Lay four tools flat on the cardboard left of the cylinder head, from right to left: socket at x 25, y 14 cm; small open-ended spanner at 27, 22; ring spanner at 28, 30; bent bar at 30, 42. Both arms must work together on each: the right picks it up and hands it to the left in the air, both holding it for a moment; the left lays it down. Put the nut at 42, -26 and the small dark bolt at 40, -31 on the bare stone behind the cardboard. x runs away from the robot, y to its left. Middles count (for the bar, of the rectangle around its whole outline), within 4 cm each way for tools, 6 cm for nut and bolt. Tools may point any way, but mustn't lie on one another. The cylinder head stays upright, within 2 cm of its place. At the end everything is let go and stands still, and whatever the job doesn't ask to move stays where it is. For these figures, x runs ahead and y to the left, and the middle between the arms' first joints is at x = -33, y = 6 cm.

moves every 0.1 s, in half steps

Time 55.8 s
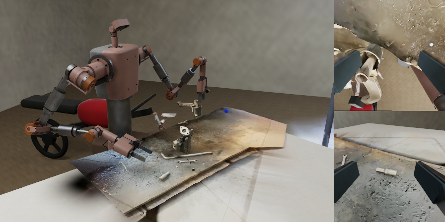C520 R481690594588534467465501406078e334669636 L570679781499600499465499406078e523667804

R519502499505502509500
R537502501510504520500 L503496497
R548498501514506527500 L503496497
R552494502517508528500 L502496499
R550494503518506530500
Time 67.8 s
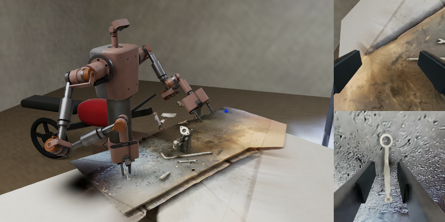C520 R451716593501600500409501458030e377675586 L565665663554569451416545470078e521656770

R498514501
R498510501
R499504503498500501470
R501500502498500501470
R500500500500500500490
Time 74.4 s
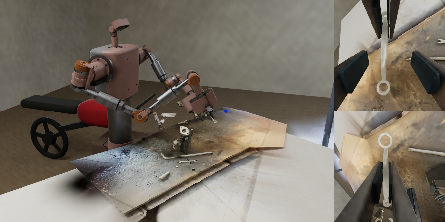C520 R569664654543589515416545471008e473646625 L565665663554569451416545470051e521656770

L504498500500500500467
L505498502500500500483
L505498502500500500494e513490506
L505498502e515488505
L504496500
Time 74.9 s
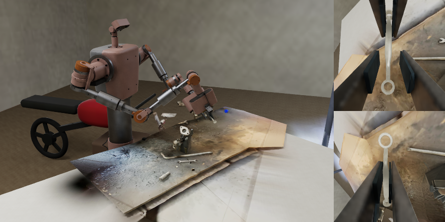C520 R569664654543589515416545471008e473646625 L566665663554569451416545470027e523654771

hold
L501500502500500500473
L501500502500500500473
L500500500500500500493
L500500500500500500493
L500500500500500500493
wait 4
R500500500500500500531
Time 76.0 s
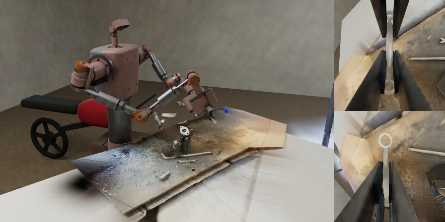C520 R569664654543589515416545471008e473646625 L566665663554569451416545471008e523654771

R500500500499500498531
R500500500499500498517
hold
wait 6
L507522514500498506493e499512515
L529580555497496520493e496540557
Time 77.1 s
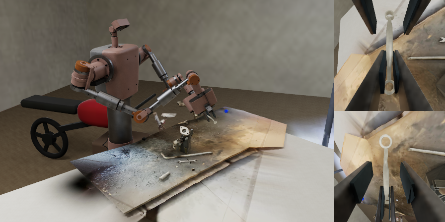C520 R569664654543589515416546471038e473646625 L567668665552570451414542470008e522656776

L552644611492490535493e487574614
L567684667489482545493e473590662
L567686708485478544493e456586690
L563664731482474537493e442568703
L552624724484472525493e437542686
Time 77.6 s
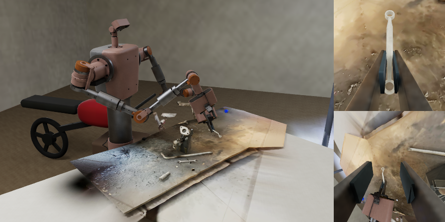C520 R569664654543589515416546471038e473646625 L582710712534578448412506452008e514674814

L540580692488476513493e445520651
L523540624493486505493e463506595
L508516550e486500537
L502502510
hold
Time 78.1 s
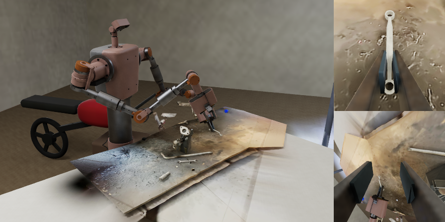C520 R569664654543589515416546471038e473646625 L587718733535577448417500444008e507676833

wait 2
L499500498
L500502500
L500502500500500500535
L500504500500500500535
L500500500500500500519
L500496500
